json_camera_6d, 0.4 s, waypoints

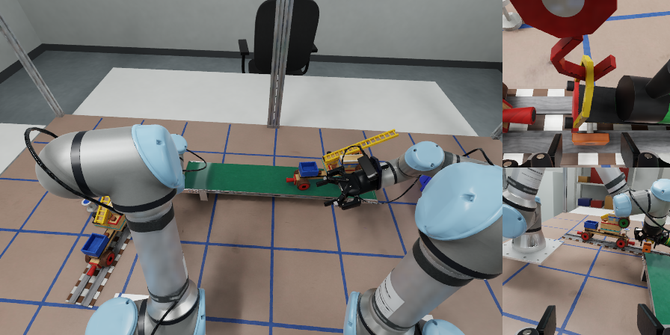R 227 86 838, -94 32 12, -19 -78 60, 72. L -419 67 1074, -55 48 68, 19 -72 66, 56. Camera 897, 1 -67 -74
{"right": {"position": [0.227, 0.086, 0.838], "rotation": [-0.280, -0.544, -0.791, -0.186, -0.777, 0.601], "gripper": 0.072}, "left": {"position": [-0.419, 0.067, 1.074], "rotation": [-0.813, -0.495, -0.306, 0.192, -0.725, 0.662], "gripper": 0.056}}

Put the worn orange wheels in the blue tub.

{"right": {"position": [0.227, 0.086, 0.838], "rotation": [-0.280, -0.544, -0.791, -0.186, -0.777, 0.601], "gripper": 0.072}, "left": {"position": [-0.422, 0.071, 1.078], "rotation": [-0.814, -0.495, -0.306, 0.191, -0.724, 0.663], "gripper": 0.056}}
